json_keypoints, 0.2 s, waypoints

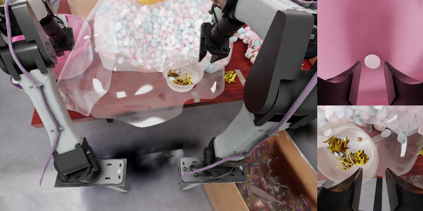R 357 -198 125, 41 9 -91, -5 -99 -13, 40. L 474 353 31, 32 6 -94, 19 -98 0, 40. Camera -86 -12 564, 50 -2 -87, -3 -100 1
{"right": {"points": [307.7, -209.7, 234.0, 358.8, -168.8, 129.1, 355.6, -228.1, 121.5]}, "left": {"points": [435.8, 345.9, 144.3, 480.1, 324.0, 31.0, 468.8, 382.6, 30.9]}}

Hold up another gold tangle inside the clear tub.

{"right": {"points": [307.2, -147.4, 225.8, 371.0, -95.2, 132.2, 368.6, -161.6, 118.2]}, "left": {"points": [435.6, 345.9, 144.0, 479.9, 323.6, 30.7, 468.5, 383.0, 30.6]}}
